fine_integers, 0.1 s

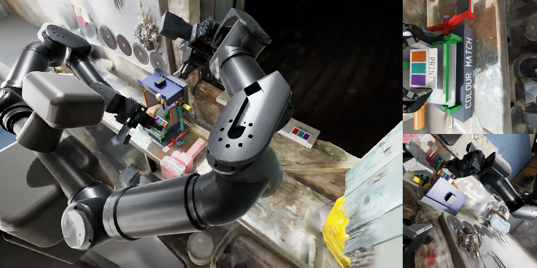R 433 -10 437, 2 75 -67, 76 42 50, 84. L 389 127 83, 56 0 -83, 0 100 0, 69. Camera 12 -461 824, 48 41 -77, 65 -76 0
43341,-1043,43720,-10967,-23612,-10716,8418,38873,12661,8309,10,25502,-2,6912

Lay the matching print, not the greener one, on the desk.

43344,-1051,43709,-10975,-23617,-10730,8544,38748,12636,7876,47,25527,76,5356
